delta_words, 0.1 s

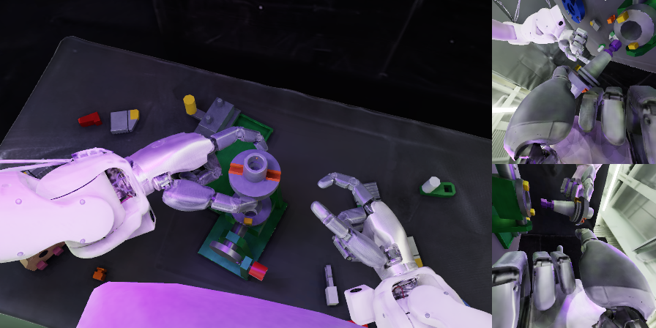R 111 592 198, -90 -13 42, -29 -55 -79, 46, tips -49 -66 202, -45 -119 202, -21 -75 99, -2 -79 92, 15 -87 82. L 5 546 212, 84 52 -18, 18 4 98, 69, tips -56 60 201, -57 144 201, -20 75 102, 0 77 96, 19 83 84. Camera 796, 0 92 40, 100 0 0

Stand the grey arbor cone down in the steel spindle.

R up 1 tipaway 0 open 2t500500500i500501500l500500500 L left 1 down 4 near 2 tipaway 1 close 43t500500500i500500500m500500500r500500500
